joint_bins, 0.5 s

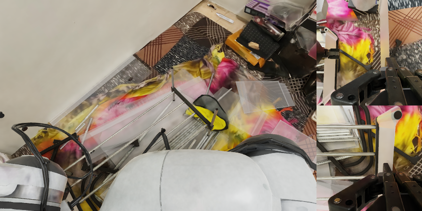R joints 39 31 22 -83 -7 108 48, 370 269 233, -11 -2 -99, -20 98 0, 2. L joints 14 -4 4 -100 4 68 5, 379 445 425, -47 -10 -88, -21 98 1, 1. Camera 242 11 890, 40 -20 -90, -44 -90 0

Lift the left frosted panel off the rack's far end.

130 127 128 138 128 118 128 101 128 128 128 128 128 128 128 0
